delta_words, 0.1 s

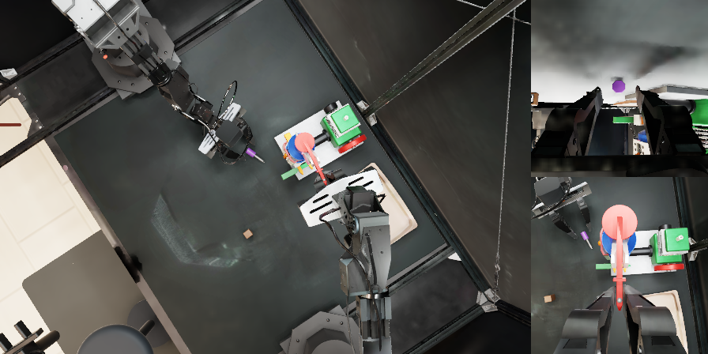R 112 783 27, -14 94 32, 90 -1 44, 6. L -51 1038 111, 67 57 -47, 57 0 82, 37. Camera 1059, 0 100 4, 100 0 0

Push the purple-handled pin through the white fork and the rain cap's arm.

R right 0 tipaway 0 close 6 L right 5 down 7 near 5 tipnear 1 close 1
